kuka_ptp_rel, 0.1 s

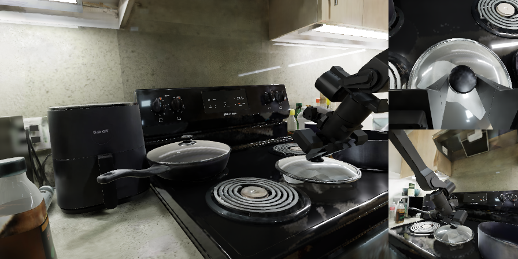R joints -18 88 42 -5 0 0, 357 -117 50, 60 -20 -78, -31 -95 0, 35. Camera 81 463 219, 82 -56 -13, -57 -82 -7

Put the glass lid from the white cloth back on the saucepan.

PTP_REL {A1 0.05, A2 -0.35, A3 0.56, A4 -1.03, A5 0.11, A6 -0.31}
GRIP(0.0)
